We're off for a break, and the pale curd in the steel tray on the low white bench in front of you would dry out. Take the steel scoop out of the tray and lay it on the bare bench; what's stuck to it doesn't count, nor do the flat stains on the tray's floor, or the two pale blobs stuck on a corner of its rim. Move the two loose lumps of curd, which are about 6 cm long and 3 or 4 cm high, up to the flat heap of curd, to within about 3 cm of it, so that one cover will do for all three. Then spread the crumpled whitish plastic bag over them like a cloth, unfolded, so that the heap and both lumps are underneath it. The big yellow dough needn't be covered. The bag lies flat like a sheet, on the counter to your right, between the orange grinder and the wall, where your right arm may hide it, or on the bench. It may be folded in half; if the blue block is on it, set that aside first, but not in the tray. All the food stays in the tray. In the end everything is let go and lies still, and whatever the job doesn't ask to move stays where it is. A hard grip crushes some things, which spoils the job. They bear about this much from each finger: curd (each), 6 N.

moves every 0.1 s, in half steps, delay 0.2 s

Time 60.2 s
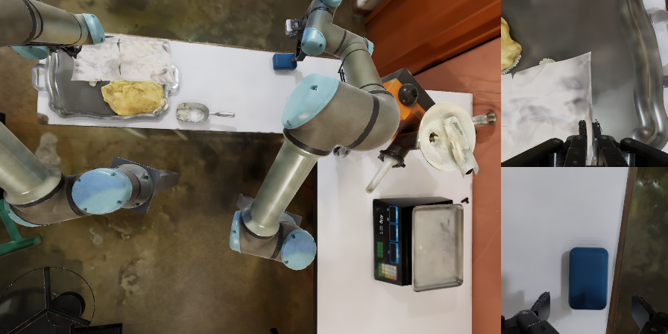C579 R591729385500600500492500600087 L371747370494600494402495516008

L495510498
L495510498
L495510498499498498492
L495510498500498496492
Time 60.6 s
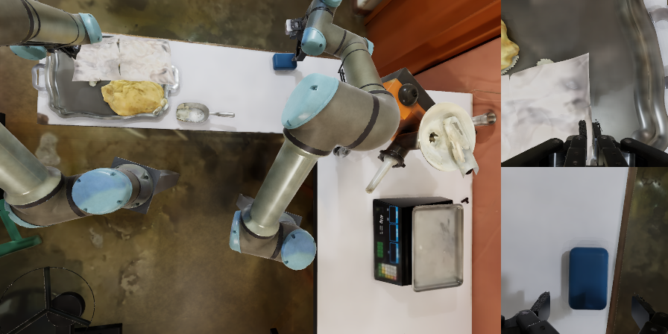C579 R591729385500600500492500600087 L370748370495600494401496517008

L496508500
L497508499
L497508499
L495508498499500498492
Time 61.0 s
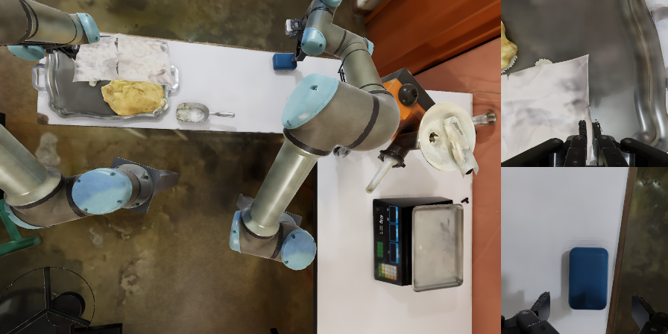C579 R591729385500600500492500600087 L369749370497600494401498516008

L495510498
L495510498500500496492
L496510497
L496508497
